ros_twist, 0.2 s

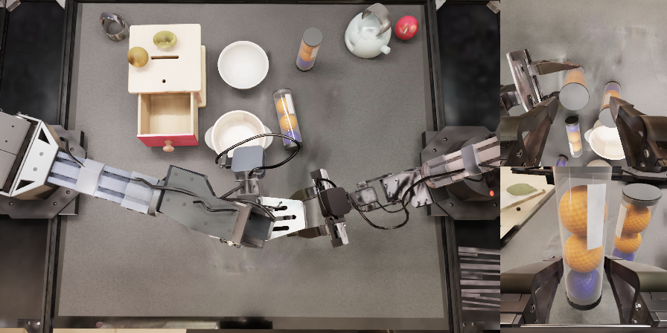R -110 -65 86, -26 89 -37, 96 26 -3, 41. L -121 -25 201, 7 -23 -97, -9 97 -24, 61. Camera -155 9 943, 18 0 -98, 0 -100 0

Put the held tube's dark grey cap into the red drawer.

right_twist: {linear: {x: 0.000, y: 0.000, z: 0.000}, angular: {x: 0.00, y: 0.00, z: 0.00}}
right_gripper: {position: 0.000}
left_twist: {linear: {x: -0.006, y: -0.019, z: -0.007}, angular: {x: -0.01, y: 0.00, z: 0.00}}
left_gripper: {position: 0.061}
